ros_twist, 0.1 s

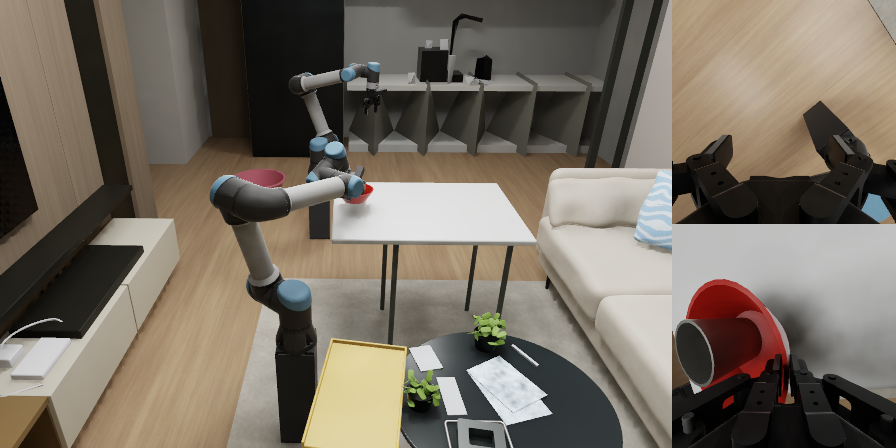R 189 -368 -227, 20 49 -85, -32 -79 -52, 7. L 331 857 -190, -3 3 -100, -66 -75 0, 85. Camera 172 -2320 619, -2 89 -45, 100 2 0

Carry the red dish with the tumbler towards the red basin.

right_twist: {linear: {x: -0.439, y: 0.111, z: 0.000}, angular: {x: 0.04, y: -0.03, z: 0.90}}
right_gripper: {position: 0.000}
left_twist: {linear: {x: 0.000, y: 0.000, z: 0.000}, angular: {x: 0.00, y: 0.00, z: 0.00}}
left_gripper: {position: 0.085}
